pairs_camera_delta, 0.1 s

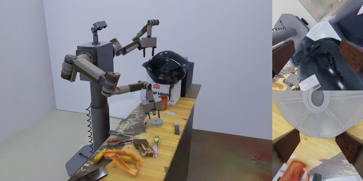R 143 212 1881, 18 81 57, -97 23 -1, 66. L 117 -331 2268, -1 94 34, 89 -14 42, 84. Camera 872, 0 -94 -34

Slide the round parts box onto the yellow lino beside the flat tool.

R: position x=+5 y=+4 z=-11 rotation rx=+0.0 ry=+0.1 rz=+0.0 grip=+1 | L: position x=+0 y=+0 z=+0 rotation rx=-0.1 ry=-0.1 rz=+0.0
